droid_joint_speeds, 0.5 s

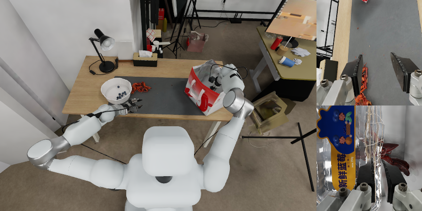R joints 53 64 -137 42 98 -39 -53, 684 -411 108, 19 2 -98, 51 -86 7, 13. L joints -26 -15 67 -116 -23 5 21, 534 137 170, 62 -60 -51, -67 -6 -74, 36. Camera -148 37 1151, 56 -2 -83, 0 -100 2

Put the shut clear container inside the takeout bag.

[0.00, 0.03, -0.07, 0.00, 0.07, 0.03, -0.01, 0.93, 0.00, 0.00, 0.00, 0.00, 0.00, 0.00, 0.00, 0.64]
